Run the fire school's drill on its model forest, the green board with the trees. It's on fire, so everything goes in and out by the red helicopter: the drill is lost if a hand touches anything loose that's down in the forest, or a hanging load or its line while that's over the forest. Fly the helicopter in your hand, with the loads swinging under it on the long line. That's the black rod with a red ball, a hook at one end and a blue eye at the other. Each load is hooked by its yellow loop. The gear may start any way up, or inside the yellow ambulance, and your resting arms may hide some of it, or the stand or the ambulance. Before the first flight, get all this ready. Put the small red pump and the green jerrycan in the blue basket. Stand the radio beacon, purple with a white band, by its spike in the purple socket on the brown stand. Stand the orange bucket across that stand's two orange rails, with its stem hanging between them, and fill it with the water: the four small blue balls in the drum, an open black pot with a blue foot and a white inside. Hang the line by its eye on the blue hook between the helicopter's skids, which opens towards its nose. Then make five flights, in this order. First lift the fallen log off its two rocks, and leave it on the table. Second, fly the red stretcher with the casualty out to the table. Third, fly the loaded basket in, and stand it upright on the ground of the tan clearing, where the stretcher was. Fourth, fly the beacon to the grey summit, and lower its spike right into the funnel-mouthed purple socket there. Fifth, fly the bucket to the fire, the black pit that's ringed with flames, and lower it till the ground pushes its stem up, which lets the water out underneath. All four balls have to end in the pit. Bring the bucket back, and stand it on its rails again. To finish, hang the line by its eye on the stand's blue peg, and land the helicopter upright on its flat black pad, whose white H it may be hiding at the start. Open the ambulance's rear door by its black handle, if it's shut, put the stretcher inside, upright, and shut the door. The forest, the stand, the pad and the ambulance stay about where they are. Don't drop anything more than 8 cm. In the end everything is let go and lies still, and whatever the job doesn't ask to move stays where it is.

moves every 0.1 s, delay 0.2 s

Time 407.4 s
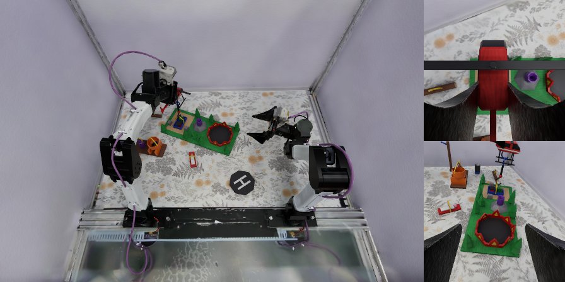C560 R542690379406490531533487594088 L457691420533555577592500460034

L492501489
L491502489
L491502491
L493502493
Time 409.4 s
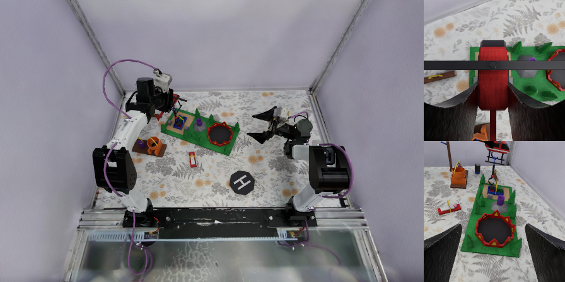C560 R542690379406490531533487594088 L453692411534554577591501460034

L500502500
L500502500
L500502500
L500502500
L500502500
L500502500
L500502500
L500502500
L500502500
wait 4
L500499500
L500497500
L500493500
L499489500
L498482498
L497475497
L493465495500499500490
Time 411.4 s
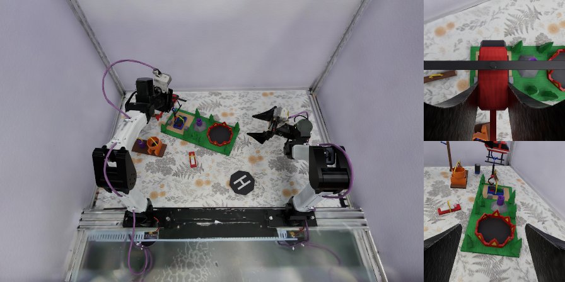C560 R542690379406490531533487594088 L453693411533555577592500460034

L491458492
L486456485501498500490
L482455478
L477457471500498500490
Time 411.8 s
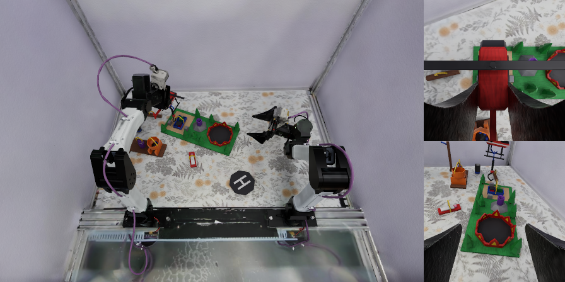C560 R542690379406490531533487594088 L450686410532555577592500461034

L474458468500498500490
L472465465500497500490
L472472463
L479480469499499500490
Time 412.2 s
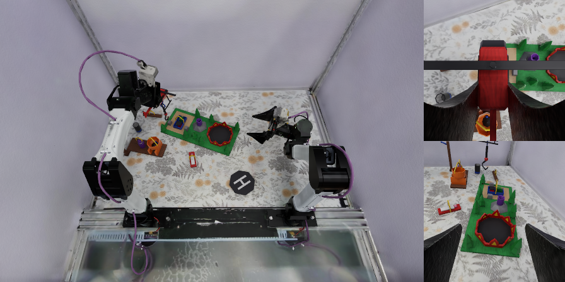C560 R542690379406490531533487594088 L441675403529554579594501465034

L479487469498499500490
L478494468497499500490
L480499470496500499490
L477504466496499499490
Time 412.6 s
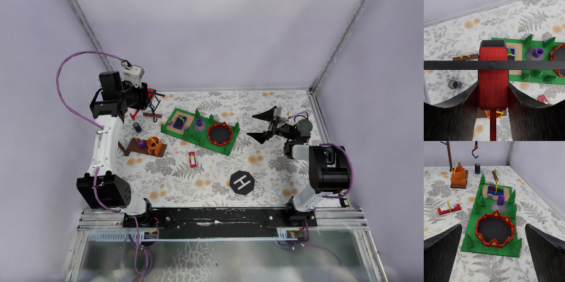C560 R542690379406490531533487594088 L433669396526551582595502468034

L478508465495500499490
L482511468495500499490
L480513468495500499490
L480515468496501499490
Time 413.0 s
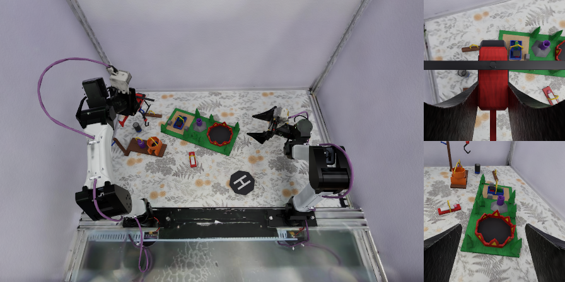C560 R542690379406490531533487594088 L422667386522551583596502473034

L485515473496501498490
L484517473496501498490
L486518475496502498490
L490516480496502498490
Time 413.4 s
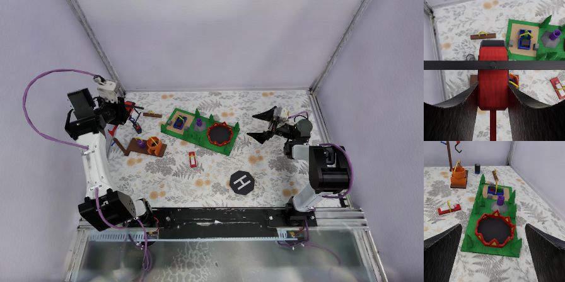C560 R542690379406490531533487594088 L415670378519552583597503476034

L492519482496502498490
L496519485497503497490
L498517487497502497490
L497516491498502498490
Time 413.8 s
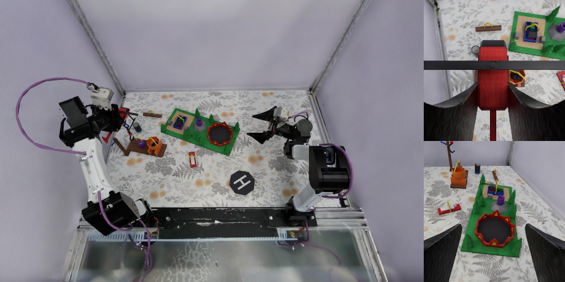C560 R542690379406490531533487594088 L409674373518553583597503477034

L500515496498503498490
L501513497499503498490
L501512500
L502510503
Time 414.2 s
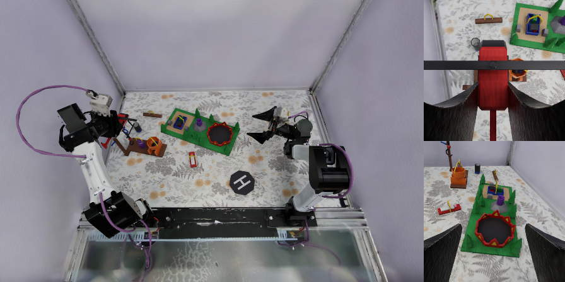C560 R542690379406490531533487594088 L407679370518554582597501478034

L503508504
L503507505
L504507506
L505507505
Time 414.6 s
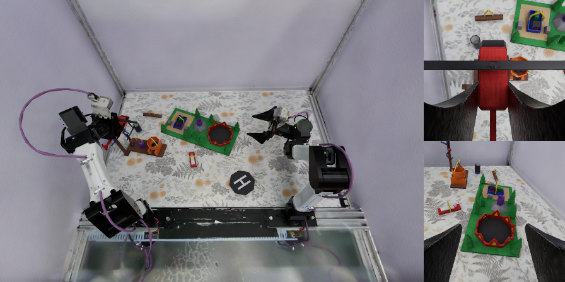C560 R542690379406490531533487594088 L407681371518554582597502477034

L506508505
L506507505499501497490
L506507505498501497490
L506506504498501497490
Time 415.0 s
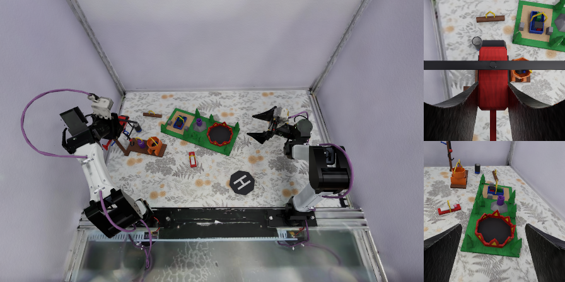C560 R542690379406490531533487594088 L406682372518553583597503477034

L506506503498501497490
L505507503498500497490
L505507502497500497490
L505506502497500497490
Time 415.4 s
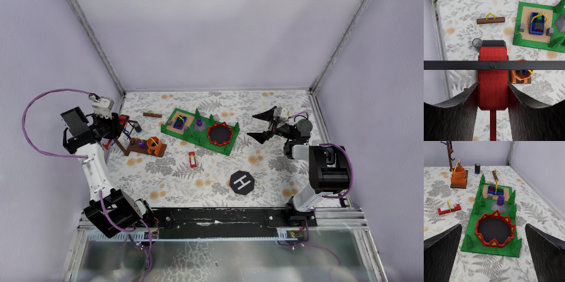C560 R542690379406490531533487594088 L406682372518552583597504477034

L505505501497500497490
L504505501497500497490
L504505501497500497490
L504505501497500497490
L504505501497500497490
L504505501497500497490
L504505501497500497490
L503505501497500498490
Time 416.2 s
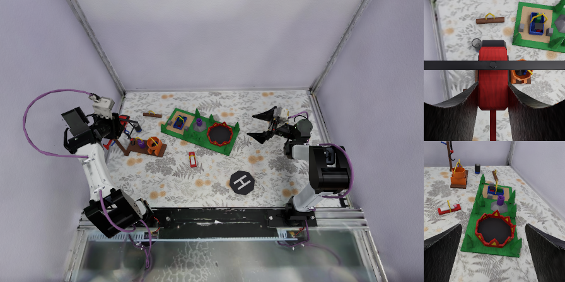C560 R542690379406490531533487594088 L407683372518553583597503477034

L501504500
L501502499
hold
hold
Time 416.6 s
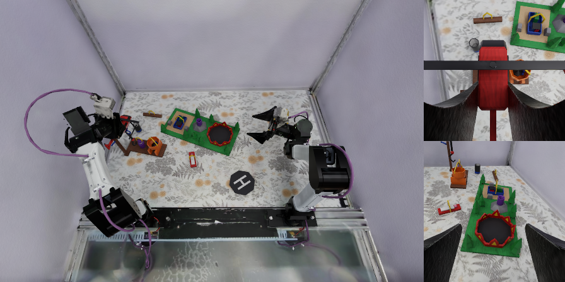C560 R542690379406490531533487594088 L408684373519553582597501476034

hold
hold
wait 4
L499497501
L499497501
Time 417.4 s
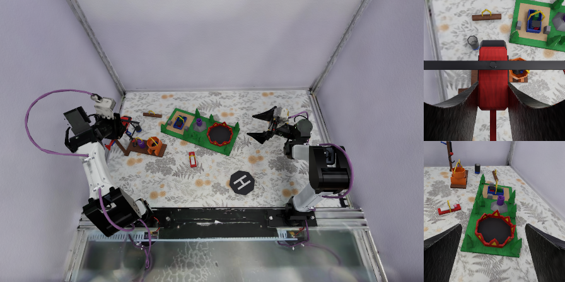C560 R542690379406490531533487594088 L408685372520555581597500477034

L499496501
L499496501
L499496501
L499496502
L499495501
L499496501
L499496501
L499496502
L499495502
L499496502
L499495502
L499495501
L499495501
L499495501
L499495502
L499495501
L499495501
L499495501
L499495501
L499495501
L499496501
L500497501
L500498501
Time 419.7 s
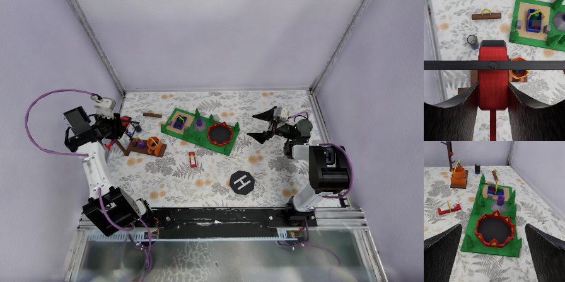C560 R542690379406490531533487594088 L408685372520555581597500477034

L500498501
L500498501
L500498501
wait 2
L499498501
L500499503
L500499504
L501501507
L501502509
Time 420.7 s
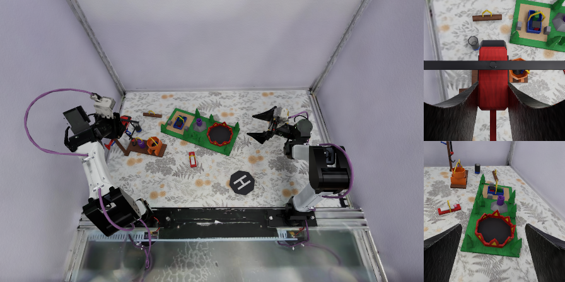C560 R542690379406490531533487594088 L408684373519555582597500477034

L501503512
L500503515
L499502516
L498501516
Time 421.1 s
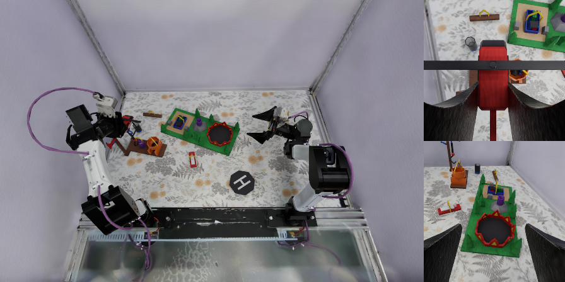C560 R542690379406490531533487594088 L409685375521556580597499476034

L498500513503498501490
L498499513503498501490
L498498513503499501490
L498500511
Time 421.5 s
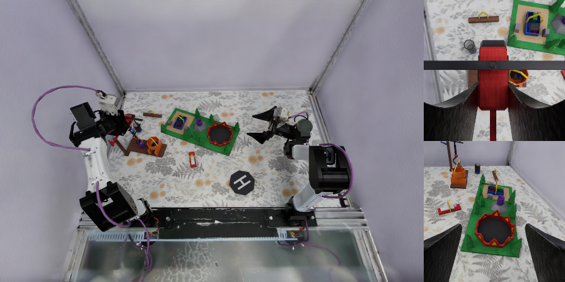C560 R542690379406490531533487594088 L410686377521556580597499476034

L497501510
L497499509
L497497508502499501490
L497497507502499501490
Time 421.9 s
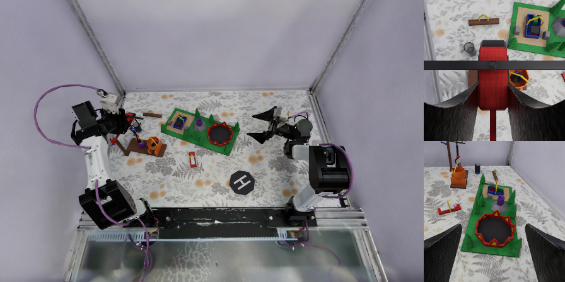C560 R542690379406490531533487594088 L410687380521556580597498476034

L497497506502499501490
L497497505502499502490
L498498504
L498498504502499501490
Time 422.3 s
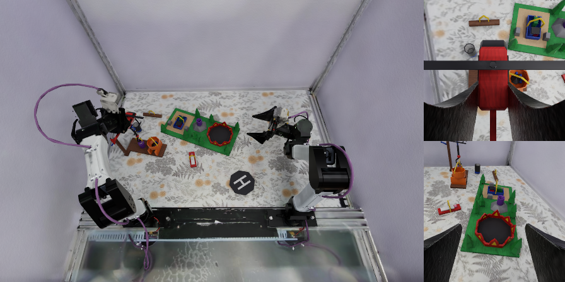C560 R542690379406490531533487594088 L410687380521556580597498476034

L497497504503499501490
L497497504
L497498504
L497498503
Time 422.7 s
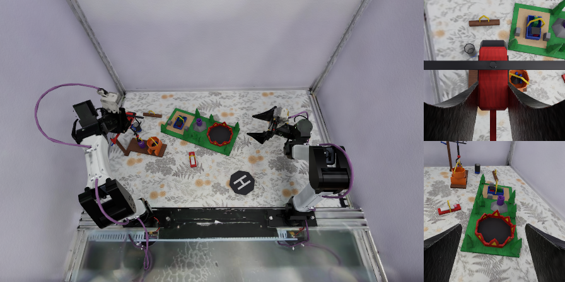C560 R542690379406490531533487594088 L410687380520555581597498476034

L497499503
L498499503
L498499502
L498499502
L498499502
L498499502
L498499502
L498500502
L498501501
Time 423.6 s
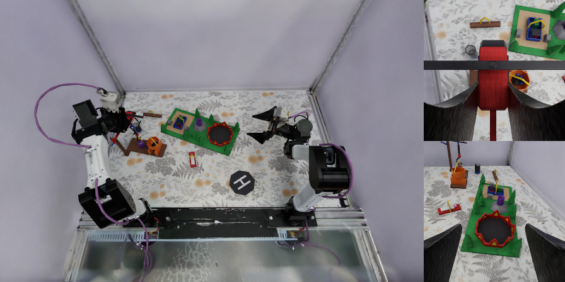C560 R542690379406490531533487594088 L410686381520554581597499477034

L499502500
L499503499
L500503499
L500503498
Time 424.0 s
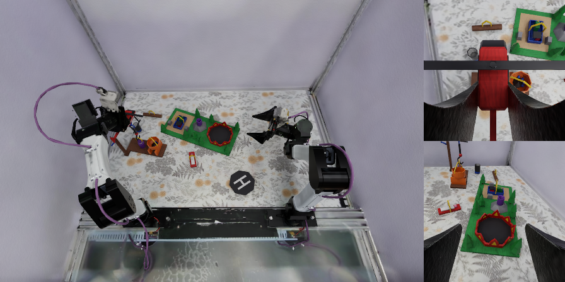C560 R542690379406490531533487594088 L410686382520553582597500477034

L500503498
L500504498
L500503498
L500504498
L499505498
L499507497
L499506497
L500506497
L501506496
L501505496
L501502496
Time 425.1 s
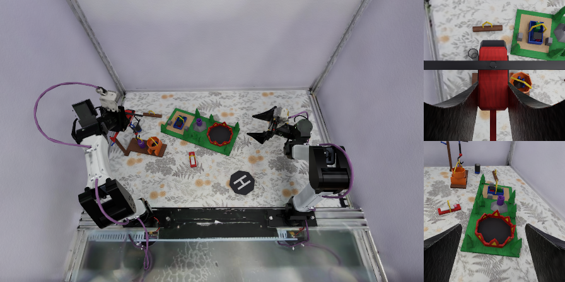C560 R542690379406490531533487594088 L409685382519553583597501477034

L501500496
L501496496
L500492495
L500487495
L501484495
L501482495
L501484495497501499490
L501484495496501499490
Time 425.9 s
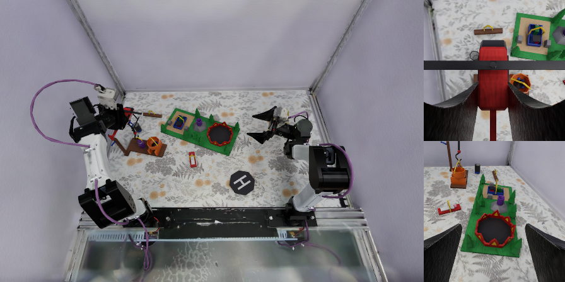C560 R542690379406490531533487594088 L409680382519552583597502477034

L501485495496501499490
L501488495496500498490
L502489494496500498490
L501490494496500498490
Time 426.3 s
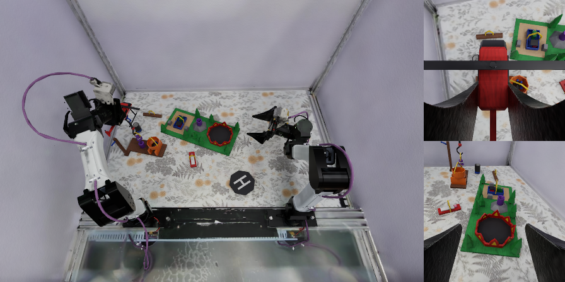C560 R542690379406490531533487594088 L409673382519551584597502477034

L501491495496501499490
L501495495496501499490
L501498495496501499490
L501501495496500498490
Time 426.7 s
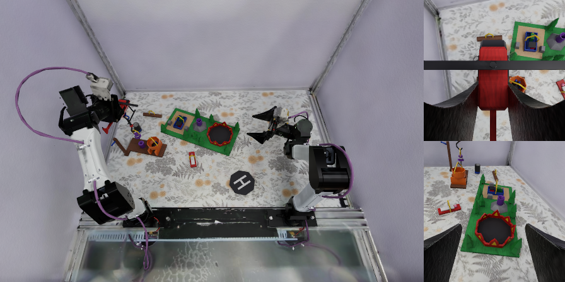C560 R542690379406490531533487594088 L410668382519551584597502477034

L500501496496500499490
L500502497497501499490
L500502497497501499490
L500503497497500499490
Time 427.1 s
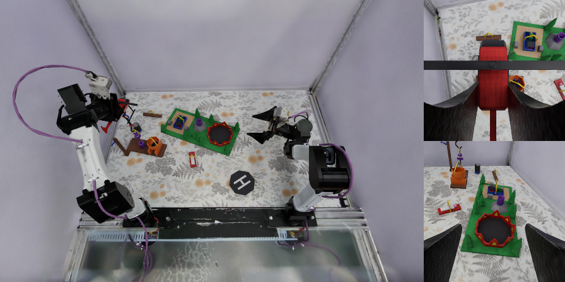C560 R542690379406490531533487594088 L410667382519552583597501477034

L500504497
L500503498
L499503498
L499503498
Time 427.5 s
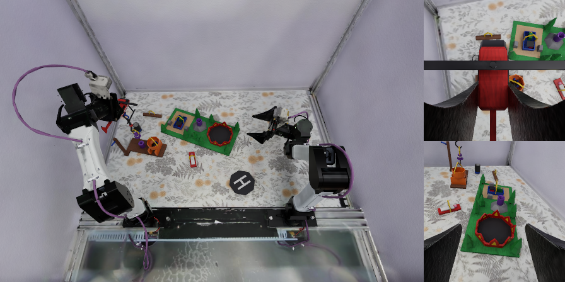C560 R542690379406490531533487594088 L410667381519553583597501477034

L499503498
L500503498
L499503497
L499502498
L499502498
L499502498
L499502498
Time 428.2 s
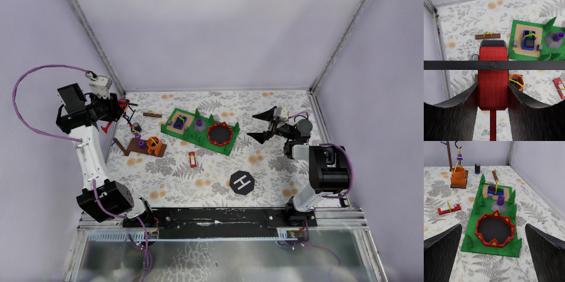C560 R542690379406490531533487594088 L410667381520553582597500477034

L499502498
L499502498
L500502498
L499502498
L499501498
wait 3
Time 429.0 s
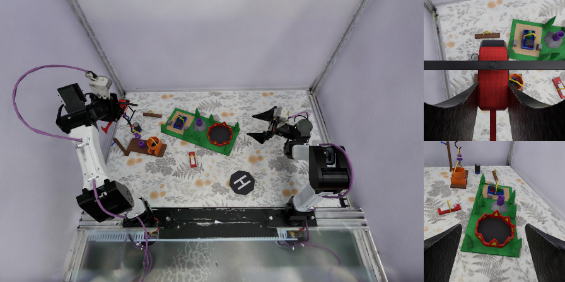C560 R542690379406490531533487594088 L410667381520554582597500477034

hold
hold
hold
hold
hold
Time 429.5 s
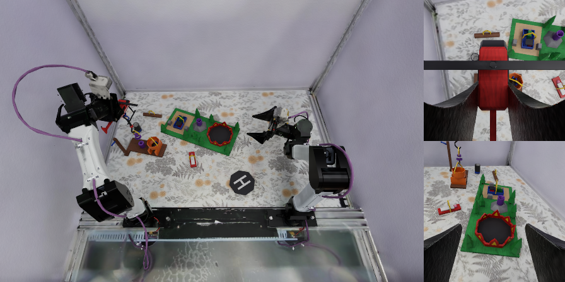C560 R542690379406490531533487594088 L410668381520554582597500477034

hold
hold
hold
hold
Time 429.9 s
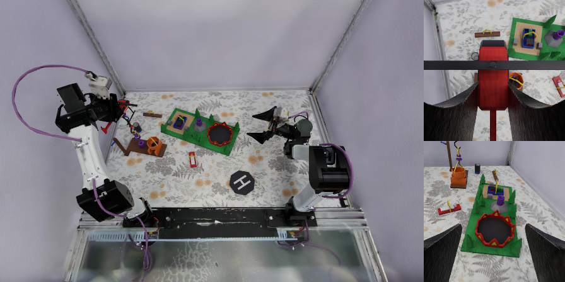C560 R542690379406490531533487594088 L410668381520554582597500477034

L500499501
L501497501
L501495501
L503492501
L505490501
L510486503500501500490
L514484504
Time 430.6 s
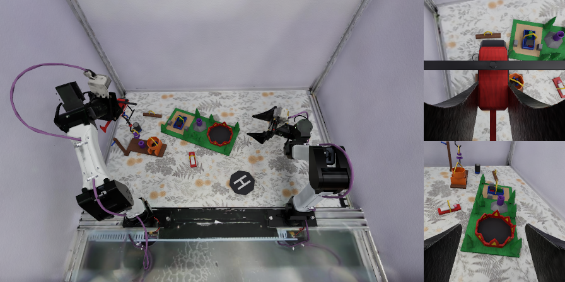C560 R542690379406490531533487594088 L409665381519554582597501477034

L521483506498501499490
L527483508498501498490
L534485510497501498490
L538488512497500497490
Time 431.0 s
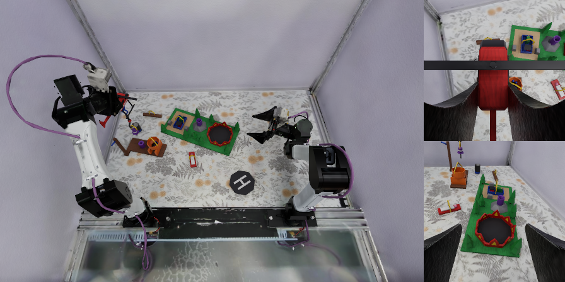C560 R542690379406490531533487594088 L414658384521552583597503474034

L541492514497499497490
L541495515497498497490
L531498512497497498490
L530499513497496498490
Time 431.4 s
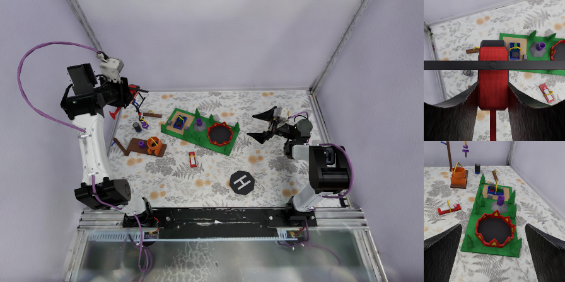C560 R542690379406490531533487594088 L427653388525553581595502469034

L532499514498496499490
L531500514499496499490
L536501515
L535500517500497499490
